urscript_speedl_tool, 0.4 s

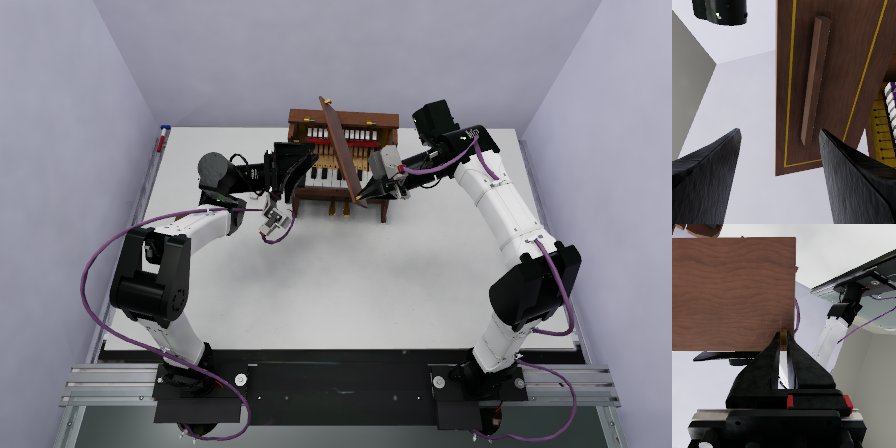R 63 670 465, -90 41 -14, 30 34 -89, 6. L -42 645 546, 99 -12 4, 10 93 35, 57. Camera 971, 1 86 51, 100 -1 0

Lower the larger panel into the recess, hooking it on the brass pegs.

speedl(in_tool([-0.003, -0.032, 0.012, 0.01, -0.10, -0.07]), a=5) # right
rq_move(255) # right
speedl(in_tool([-0.034, -0.026, -0.017, 0.05, -0.05, 0.21]), a=5) # left
rq_move(98) # left
